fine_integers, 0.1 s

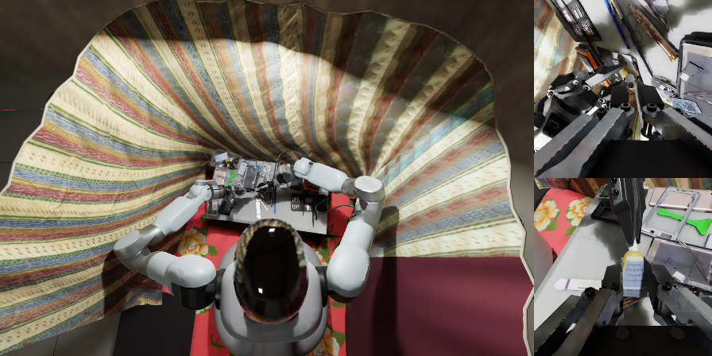R 420 59 92, -18 79 -58, 98 15 -10, 20. L 417 83 106, 21 -80 -56, 48 58 -66, 9. Camera 65 4 1335, 32 0 -95, -2 -100 -1
42020,5880,9228,-15267,-16864,-6735,2014,41742,8314,10566,4908,24134,-11713,920

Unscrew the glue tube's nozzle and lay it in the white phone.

42159,5913,9322,-15282,-16841,-6772,436,41734,8327,10564,-849,26021,-13485,0
